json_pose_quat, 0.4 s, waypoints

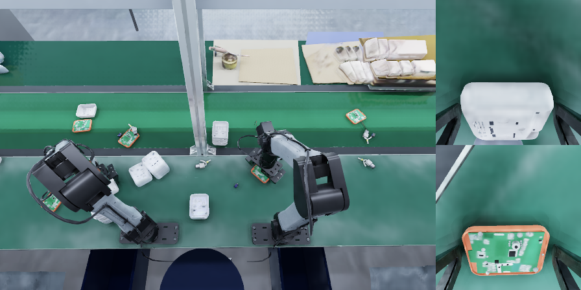R 234 -187 15, -3 0 -100, -70 -72 2, 98. L 160 425 17, -16 -12 -98, 60 -80 0, 98. Camera -103 -5 866, 47 0 -88, 1 -100 1
{"right": {"position": [0.234, -0.187, 0.015], "rotation": [0.005, 0.926, -0.377, -0.014], "gripper": 0.098}, "left": {"position": [0.160, 0.425, 0.017], "rotation": [0.030, 0.943, 0.317, -0.093], "gripper": 0.098}}

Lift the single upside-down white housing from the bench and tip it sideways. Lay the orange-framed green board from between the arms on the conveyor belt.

{"right": {"position": [0.234, -0.187, 0.014], "rotation": [0.004, 0.926, -0.377, -0.013], "gripper": 0.085}, "left": {"position": [0.159, 0.425, 0.017], "rotation": [0.030, 0.943, 0.317, -0.094], "gripper": 0.085}}
